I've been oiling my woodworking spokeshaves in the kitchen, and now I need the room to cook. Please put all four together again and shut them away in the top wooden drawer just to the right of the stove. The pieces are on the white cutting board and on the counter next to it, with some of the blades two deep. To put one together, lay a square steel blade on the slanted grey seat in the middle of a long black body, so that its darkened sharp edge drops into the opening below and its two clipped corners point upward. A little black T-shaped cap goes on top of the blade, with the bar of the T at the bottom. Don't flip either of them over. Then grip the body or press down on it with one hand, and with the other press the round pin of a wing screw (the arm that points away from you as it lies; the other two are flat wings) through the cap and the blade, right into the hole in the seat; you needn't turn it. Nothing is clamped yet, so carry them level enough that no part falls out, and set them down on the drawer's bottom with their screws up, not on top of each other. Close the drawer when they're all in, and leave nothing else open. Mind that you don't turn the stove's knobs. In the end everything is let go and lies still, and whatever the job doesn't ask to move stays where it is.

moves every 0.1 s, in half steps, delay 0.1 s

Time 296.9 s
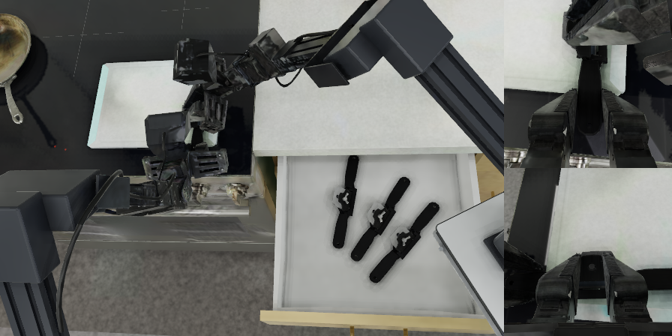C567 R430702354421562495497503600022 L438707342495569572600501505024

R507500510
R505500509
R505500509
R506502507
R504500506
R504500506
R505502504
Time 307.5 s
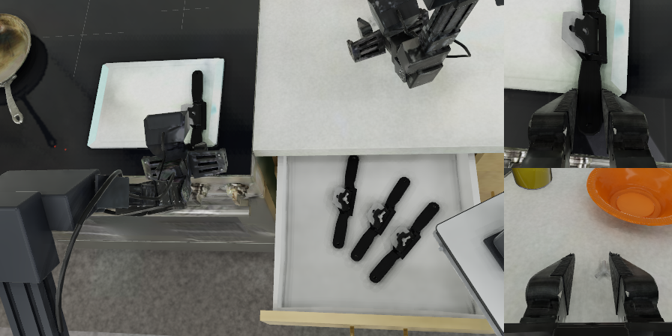C567 R522701404470538587594494535034 L438707342495569572600501505024

R519522511503504503500
R518522508503504503500
R518520508503504503500
R520520509505502504500
R522522510503504503500
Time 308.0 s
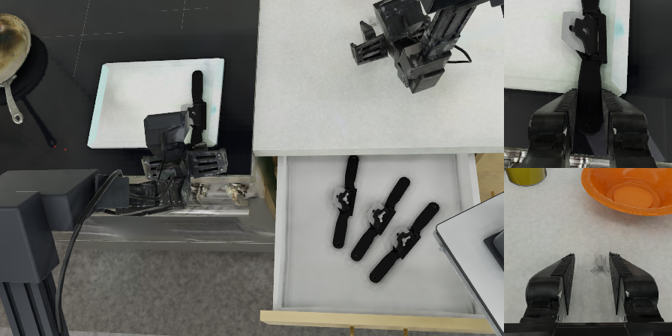C567 R523705405470536588594496534034 L438707342495569572600501505024

R518516508
R513510506
R511506505
R512508503
R512506503
R512506503
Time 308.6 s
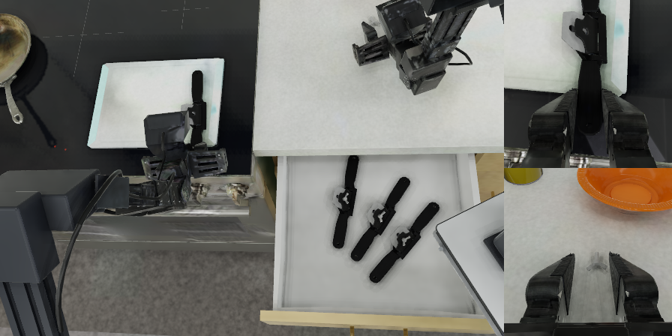C567 R524706405470536589594496533034 L438707342495569572600501505024

R509504504
R507502503
R504502502
hold
hold
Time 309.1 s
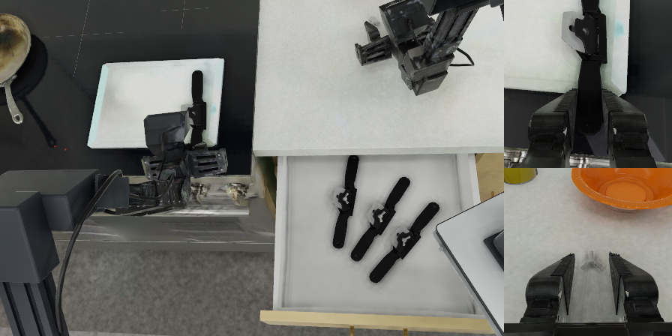C567 R526707406471535589595497532034 L438707342495569572600501505024

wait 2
R500506500
R501512498
R502516496499498502500
R502512496
R503512499
R500514500
